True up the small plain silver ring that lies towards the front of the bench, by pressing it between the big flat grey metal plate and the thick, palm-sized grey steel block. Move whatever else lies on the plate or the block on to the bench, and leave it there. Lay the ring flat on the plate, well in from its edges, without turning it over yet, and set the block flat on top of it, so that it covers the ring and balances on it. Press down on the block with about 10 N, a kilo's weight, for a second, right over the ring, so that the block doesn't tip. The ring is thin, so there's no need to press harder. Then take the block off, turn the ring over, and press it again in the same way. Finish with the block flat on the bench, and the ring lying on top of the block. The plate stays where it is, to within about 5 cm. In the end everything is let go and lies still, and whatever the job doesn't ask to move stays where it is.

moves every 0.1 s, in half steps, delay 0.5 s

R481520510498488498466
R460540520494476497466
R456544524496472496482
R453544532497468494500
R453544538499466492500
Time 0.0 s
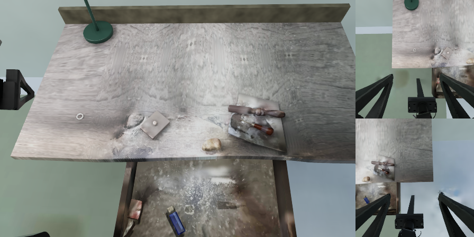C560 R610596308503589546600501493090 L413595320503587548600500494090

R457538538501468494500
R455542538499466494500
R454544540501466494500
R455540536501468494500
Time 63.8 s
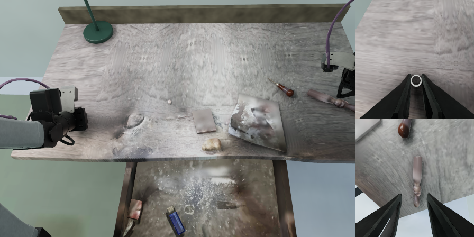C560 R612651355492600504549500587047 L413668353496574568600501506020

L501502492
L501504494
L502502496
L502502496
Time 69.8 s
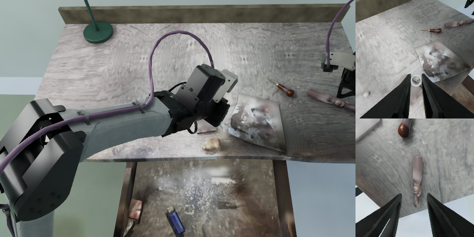C560 R612651355492600504549500587047 L526645345550568554574498433020

L595548485501522506500
L571548483499518506500
L545562484497514508500
L523570486495510511500
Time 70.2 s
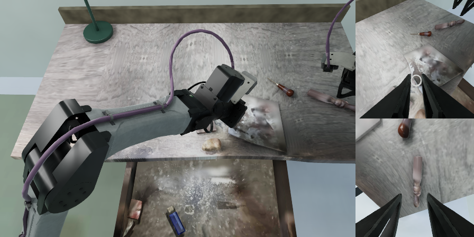C560 R612651355492600504549500587047 L538646345555567550568499427020

L517568492497508510500
L514564495497506508500
L509558493497504506500
L509550493498504504500
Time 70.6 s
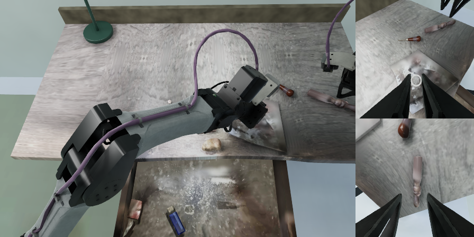C560 R612651355492600504549500587047 L550649344559567545562499421020

L512544495498504504500
L512542495
L510544495
L510542495498504504500
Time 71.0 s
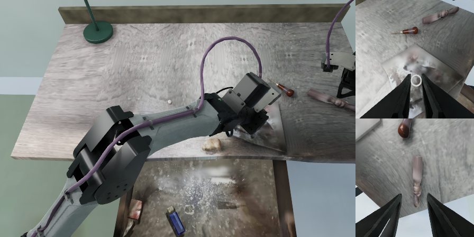C560 R612651355492600504549500587047 L552656342557571541559500419020

L510542495
L508542495
L508538495
L510532495
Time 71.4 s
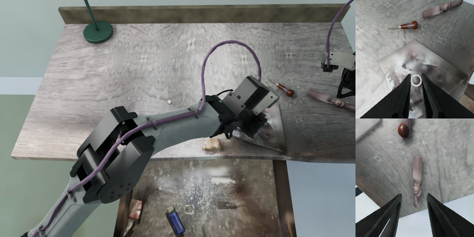C560 R612651355492600504549500587047 L552660342556573540559500419020

L510530495
L510530495
L510530495
L510530497
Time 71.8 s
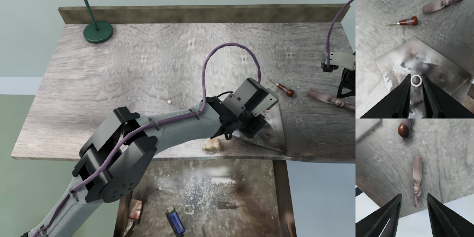C560 R612651355492600504549500587047 L552663342555574539558500419020

L510530497
L508524497
L510514499
L512508499
L512508499
L512508499
L510508501
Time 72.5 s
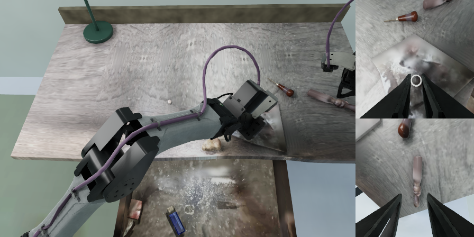C560 R612651355492600504549500587047 L551665341554575538558500419020

L510508501
L510508501
L510506501
L510506501
L508504501
L510504501
L508504501
L506504501
L506502501
L506502501
L506502501
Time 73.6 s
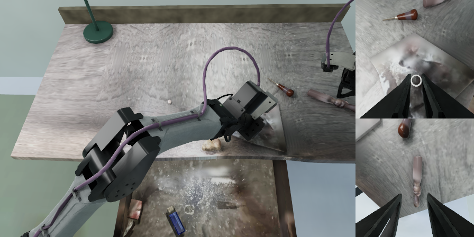C560 R612651355492600504549500587047 L551666341554575538558500418020

L506502501
L506502501
L506502501
L506502501
L504502502
L504502502
L504502502
L504502502
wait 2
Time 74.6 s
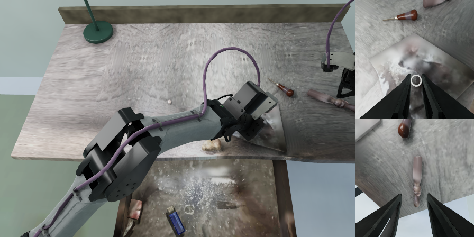C560 R612651355492600504549500587047 L552666342555574539558500418020

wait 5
L500502498500500502522
L498502498500500502522
L498502498500500502513
L498502498
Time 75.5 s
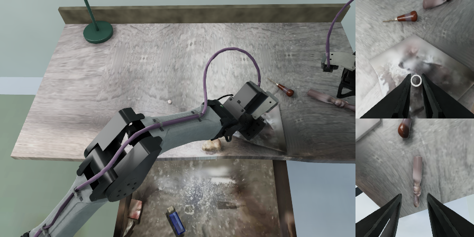C560 R612651355492600504549500587047 L552666342555574539558500418020

L498502498
hold
hold
L496502498
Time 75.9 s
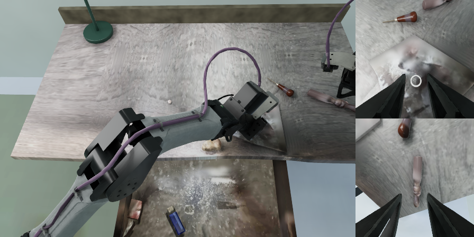C560 R612651355492600504549500587047 L553666342555574539557500418041

hold
L498502498
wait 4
L496502500
L496502500
L496502500
hold
L496502500
L500472502502498498500
L504442504505498491500
L507422505507498489500
R470500497500508500540 L492402505509496487500
R441500493502516502540 L478384504511494485500
R417498490504522504524 L466370503512492483500
R426486501508518501500 L474386506512492483500
R427478509512522503500 L460410506510490483500
R429482511512526503500 L436436506507486487500
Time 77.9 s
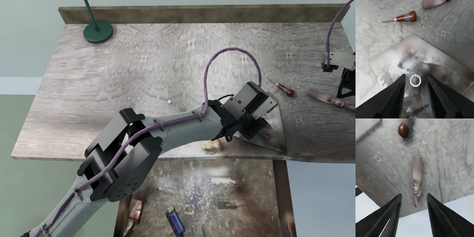C560 R612651355492600504549500587047 L553666342555574539557500418041

R418490502511530505500 L412448502503482492500
R434490502511526505500 L431440512507484487500
R426488505511526505500 L435428516509482485500
R424484507513528505500 L435428512510482483500
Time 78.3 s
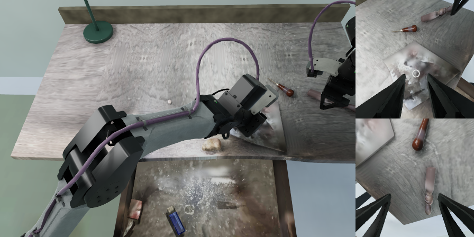C560 R601653352492600502554503584088 L549654340557571542558501418041

R414486506513530507500 L418434506507482487500
R430486504511524505500 L435440510507484487500
R428486507511526505500 L433438512509484487500
R428488507511528505500 L428442507509482487500
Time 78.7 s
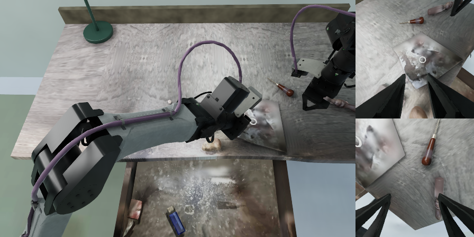C560 R589653350491600504562502578088 L537653338554573543562501421041

R418488502511532505500 L412448500507482489500
R434488502510526503500 L432446506507484487500
R430486504510526503500 L432444508507484487500
R430486506511530505500 L428446505507482489500
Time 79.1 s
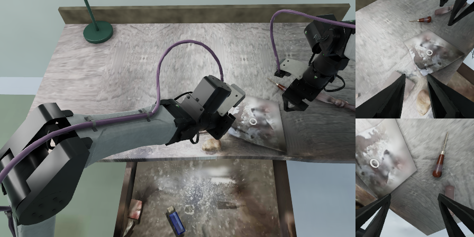C560 R577653350491599507570502572088 L526649337551572547566501425041

R422486505513532505500 L411452498505482491500
R438486506512526503500 L428454501507484491500
R432488504510526503500 L426458501505484491500
R430488506510530503500 L421462497505484491500
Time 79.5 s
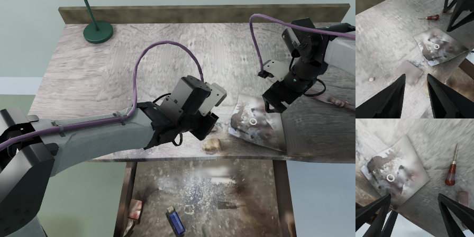C560 R566653348490599509576502565088 L516647336549572550570502429041

R420488507512532503500 L407464493503482494500
R433488512512526503500 L425464495503484494500
R429492515512526503500 L427464493503486494500
R429500515510530503500 L421472489501486494500
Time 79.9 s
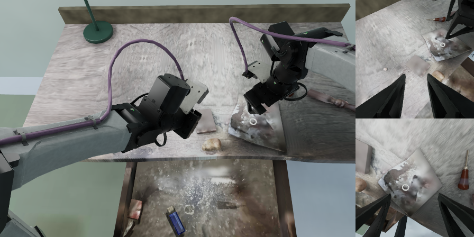C560 R554653347489599512583502556088 L505643336546570554575502433041

R419506514510532503500 L404476485500484496500
R435512512506528501500 L425476489502488496500
R430514508506528501500 L434482486502490496500
R430512508506530501500 L436492484500492498500
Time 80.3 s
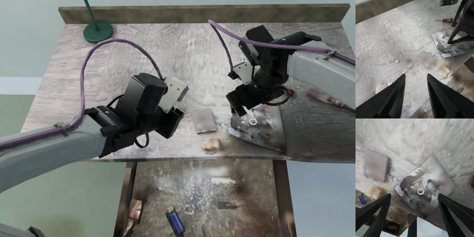C560 R542651344490598515588502548088 L493639335543569558579502439041

R420512507506532501500 L424498481498490498500
R442514505504526500500 L442494485500494498500
R450528501502524498500 L462514485
R464540501501524494500 L479532486
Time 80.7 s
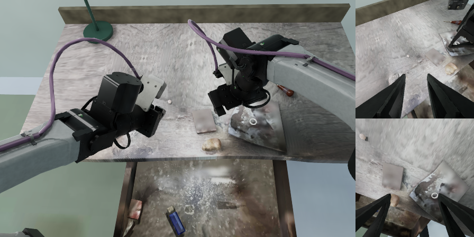C560 R530650344489598519592503538088 L481636335538569562584501446041

R462544506501522494500 L483544490502500496500
R477538508503518494500 L490522499505500493500
R484538505501512494500 L499502506509500493500
R495536507501508494500 L501492508509500493500
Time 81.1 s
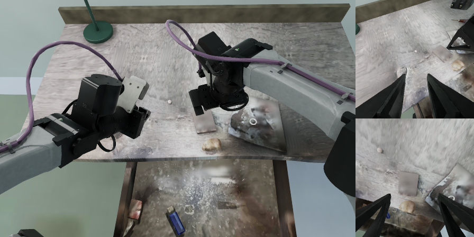C560 R518649344488597523596505528088 L471636334534569563587501451041

R499538512503508494500 L498492504507500493500
R501540512503506494500 L496496502506500495500
R499538510503504494500 L496498500
R497540510503504494500 L496498500
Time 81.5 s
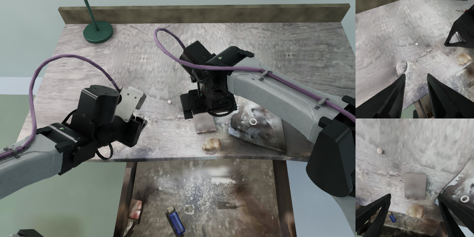C560 R512654342492597522598504520088 L468643332534571561587501451041

R499546508501504494500 L496498500
R499548508501504494500 L496498498
R499540508503502494500 L496498498
R499534508504502496500 L496498498
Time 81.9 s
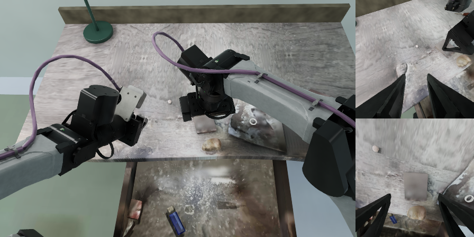C560 R512656342493598521598503518088 L468642333534570563587501451041

R499530506504502496500 L496498498
R499528506504502496500 L496498498
R499526508504502496500 L496496500
R497526508504502496500 L498490502
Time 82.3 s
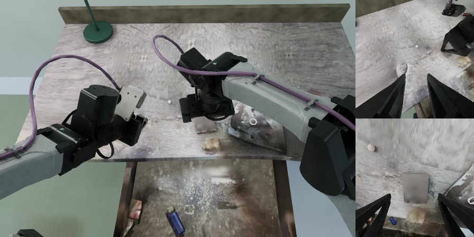C560 R512659342494598520599503517088 L468642333534570563587502451041

R499526508504502496500 L500488502
R497524508504502496500 L502488502
R497526508504502496500 L500490500
R497526508504502496500 L500490500
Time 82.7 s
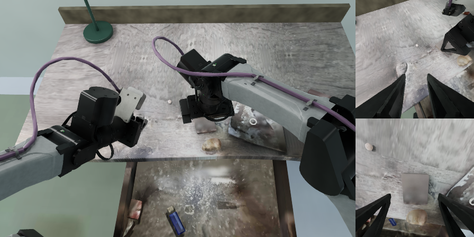C560 R512660342494598520599503517088 L468643332534570563587501451041

R499526508504502496500 L500490500
R499524508504502496500 L500490500
R499526508504502496500 L500490500
R497524508504502496500 L500490500
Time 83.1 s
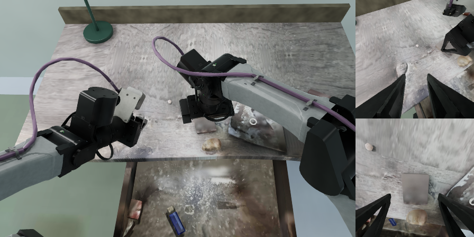C560 R512660342494598520599503517088 L468643333535569563587501451041

R497524508504502496500 L500492500
R497524508504502496500
R499524508504502496500
R499524508504502496500
R499522506
R497516506
R499516506
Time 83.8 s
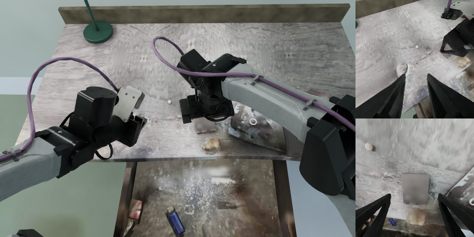C560 R512660342494598520599503517088 L468642333535568564587501451041

R499516506
R499516506
R503530506
R507544505501502494500
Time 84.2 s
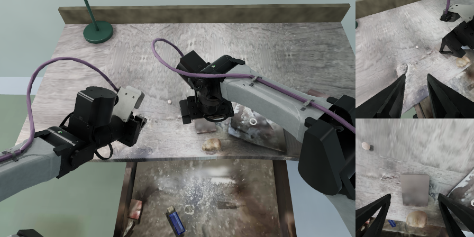C560 R512661342495598520599502517088 L468642333536568564587501451041

R508558501497502492500
R508558501497502492500
R508556499497502492500
R508548501497502492500
R506534503499502494500
R504530504
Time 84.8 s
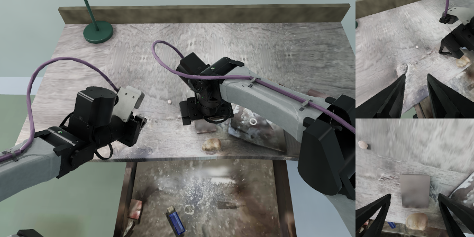C560 R512663342495598520599502517088 L468642333536568564587501451041

R503514508504502498500
R499500510506502499500
R499500510506502499500
R501502508
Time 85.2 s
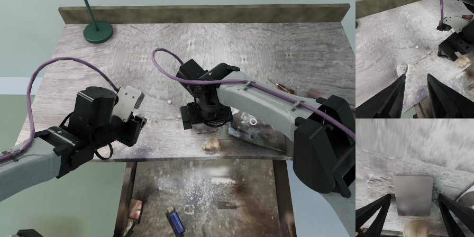C560 R512668341497598518599500517088 L468642333536568564587501451041

R501502508
R501502508
R501502508
R503502508
R503502506
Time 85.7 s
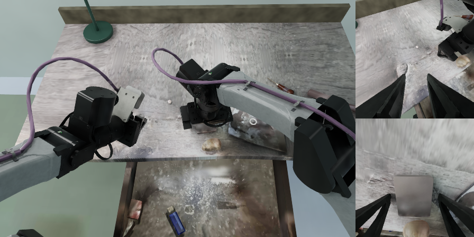C560 R512668342497598518599500517088 L468642333536568564587501451041

R502502504
R502502504
R502502504
R502502504
R502502504
R502502504
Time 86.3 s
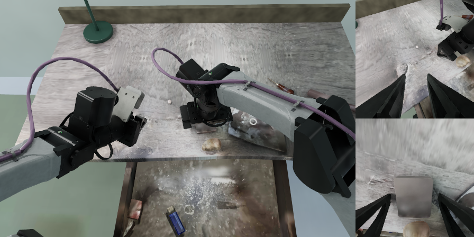C560 R512668342497598519599500516089 L468642333536568564587501451041

R502502504
R502502504
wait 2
R502502502502502498460
R502502502502502498460
R504502500500500498460
R504502500500500498460
R502502500500500498460
R502502500500500498460
R495466511508500503490
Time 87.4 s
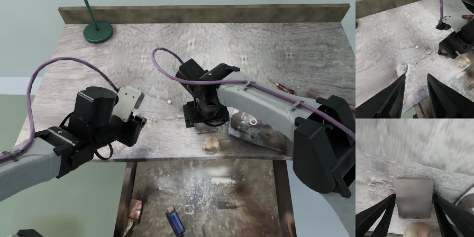C560 R512668343497598520599500516065 L468642333536568564587501451041

R486432523517500508490
R484394526521500512490
R484356526526500516490
R484358526524500516490
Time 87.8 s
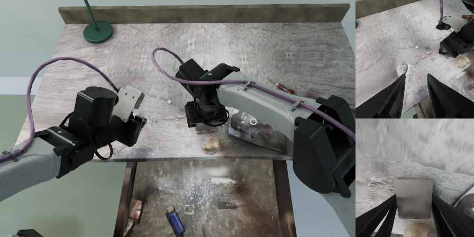C560 R512668343497598520599500516060 L468642333536568564587501451041

R482362526524500518490
R509352527526494520490
R538346525526488518490
R534362521524488516490
R547384528521484514490
R555416527517480512490
R568444516513474507490
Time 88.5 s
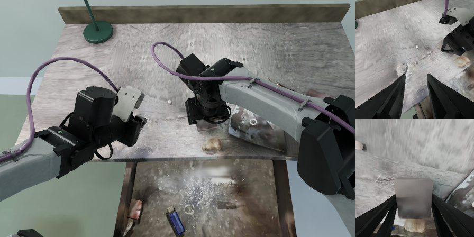C560 R512662343496598522599500516060 L468642333536568564587501451041

R548444516513478509490
R542436522517476512490
R541426526519474514490
R548426524519472514490
